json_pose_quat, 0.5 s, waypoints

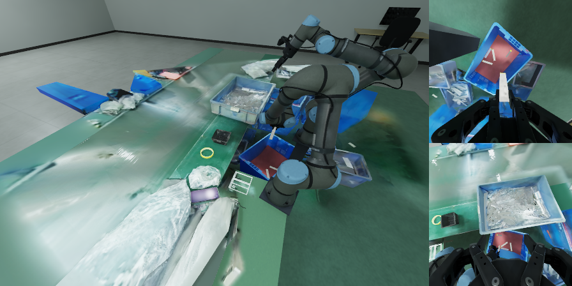R 373 -337 403, 44 1 -90, 0 -100 -1, 87. L 241 -291 -22, 12 -27 -96, 92 40 0, 24. Camera 28 829 803, 43 -58 -70, -80 -60 0
{"right": {"position": [0.373, -0.337, 0.403], "rotation": [0.006, -0.974, 0.000, -0.227], "gripper": 0.087}, "left": {"position": [0.241, -0.291, -0.022], "rotation": [0.125, 0.543, 0.826, -0.081], "gripper": 0.024}}

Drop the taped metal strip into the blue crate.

{"right": {"position": [0.373, -0.336, 0.403], "rotation": [0.006, -0.974, -0.007, -0.227]}, "left": {"position": [0.238, -0.300, -0.032], "rotation": [0.124, 0.549, 0.823, -0.081], "gripper": 0.007}}
